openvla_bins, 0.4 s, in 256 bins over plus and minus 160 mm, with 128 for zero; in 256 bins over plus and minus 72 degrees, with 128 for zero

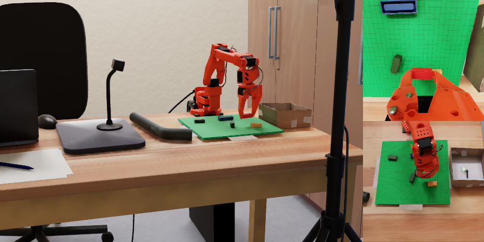R 200 -23 1418, 3 98 18, 95 -8 29, 30. Camera 352, 0 -97 -24

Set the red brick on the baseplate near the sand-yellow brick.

135 139 142 128 127 127 53
